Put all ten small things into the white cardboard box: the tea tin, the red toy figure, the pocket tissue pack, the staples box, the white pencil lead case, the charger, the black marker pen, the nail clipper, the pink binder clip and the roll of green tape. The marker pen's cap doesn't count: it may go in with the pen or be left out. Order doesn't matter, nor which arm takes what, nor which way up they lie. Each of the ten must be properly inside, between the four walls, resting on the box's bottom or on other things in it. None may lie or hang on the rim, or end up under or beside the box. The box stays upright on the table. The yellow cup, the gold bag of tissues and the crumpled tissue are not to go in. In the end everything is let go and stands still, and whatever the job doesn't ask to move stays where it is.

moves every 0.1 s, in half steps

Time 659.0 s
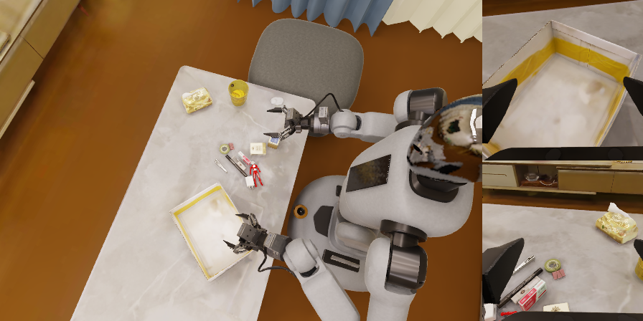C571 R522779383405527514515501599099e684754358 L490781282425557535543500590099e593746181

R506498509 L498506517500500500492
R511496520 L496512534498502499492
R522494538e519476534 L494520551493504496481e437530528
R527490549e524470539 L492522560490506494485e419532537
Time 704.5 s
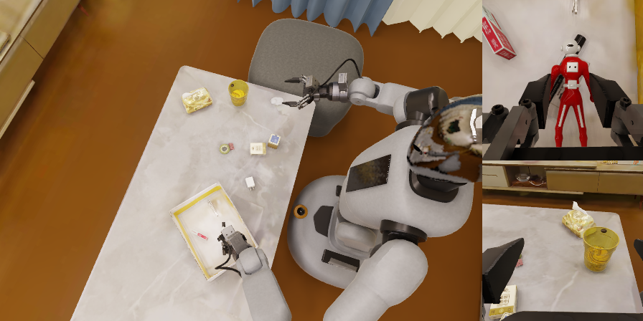C571 R541774414405527514515501599099e695740368 L488827279470587538584505555038e530697191

L494520500
L490516494
L491514496
L491514496498498500490
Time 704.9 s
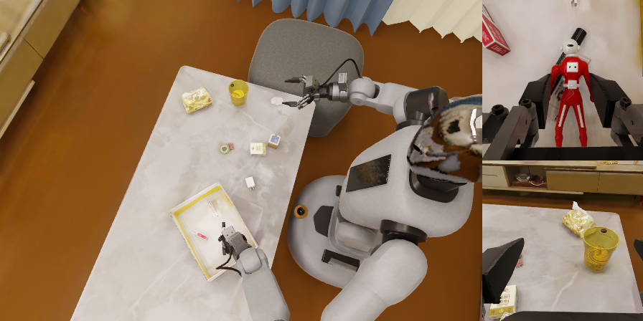C571 R541774414405527514515501599099e695740368 L488831279470588538583505555038e529699192

L491512496
L491510496
L489506499500498502514
L490502501500498502513
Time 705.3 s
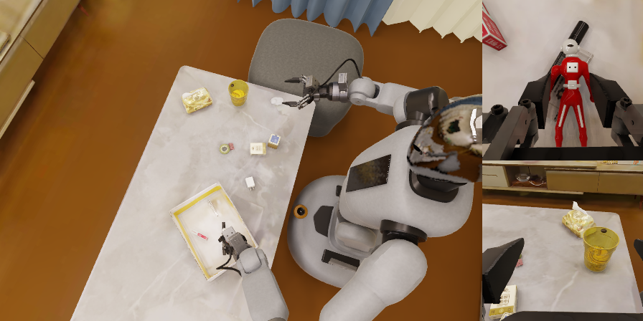C571 R541774414405527514515501599099e695740368 L489833278470588537583505555043e528700193

L490498501500500502511
L490496501
L490496501
L492496500
L492496502
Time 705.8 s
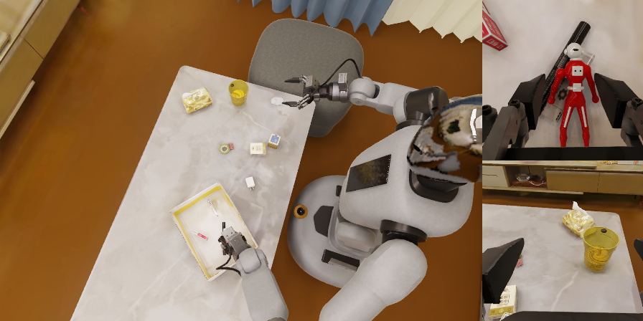C571 R541774414405527514515501599099e695740368 L488833278470588537583505555050e528700194

L494496501
L496498501
hold
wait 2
L501482498
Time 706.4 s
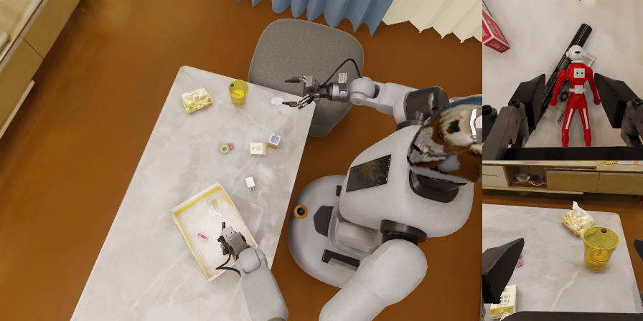C571 R541774414405527514515501599099e695740368 L487832278469588537583505555050e529699193

L503464495
L508432498511506495500
L516410504518510491500
L509398518517510494500
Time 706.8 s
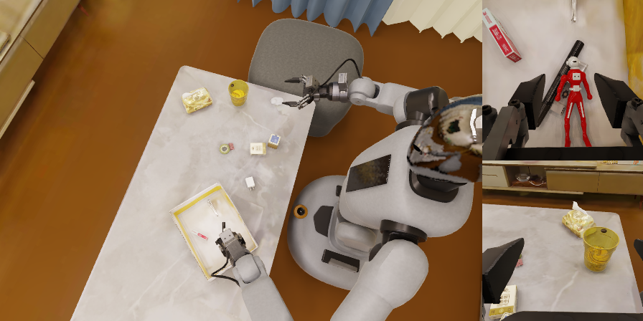C571 R541774414405527514515501599099e695740368 L488818278474585545585499552050e536694185

L517396543517512496500e548486461
L522418554514512497500e529498476
L524446554510508498500
L535466557508508498500
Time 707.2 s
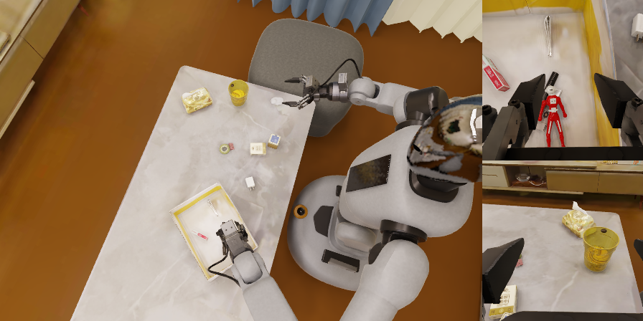C571 R541774414405527514515501599099e695740368 L491803288479582554589493546050e541692181

L538472561506508499500
L542482561503510497500
L542488561504510499500
L546500559502508500500
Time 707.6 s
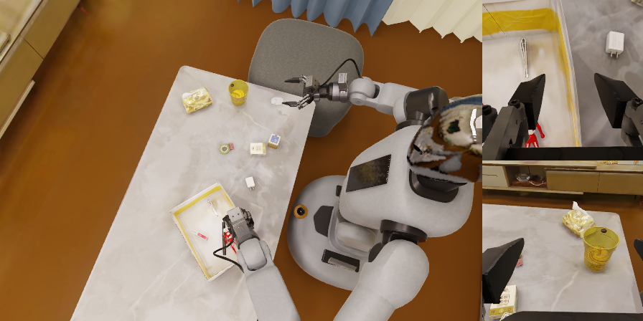C571 R541774414405527514515501599099e695740368 L498800300481580557591492541050e536692185

L550508558501508498500
L550514560501510498500e467524531
L545520557500508500500e466528536
L544530553498508499500
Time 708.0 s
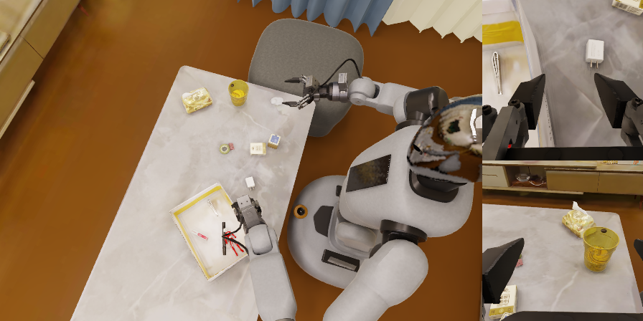C571 R541774414405527514515501599099e695740368 L506803311484580558593493536050e529696193

L542534553496508499500
L531540550494508501500
L528544546494508501500
L521550542494506501500e469540555
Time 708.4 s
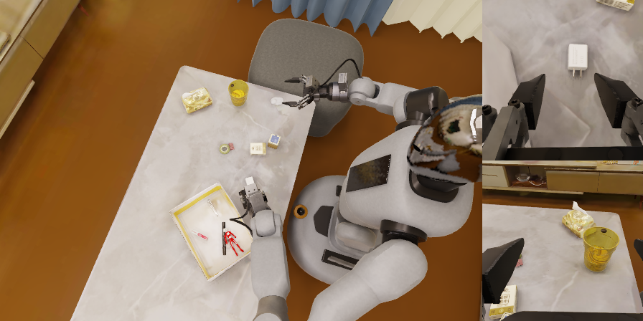C571 R541774414405527514515501599099e695740368 L512811322486582556595495530050e520701205

L518554539492506500500e471542557
L512556532490506501500
L504548526492506502500
L502540518492504502500
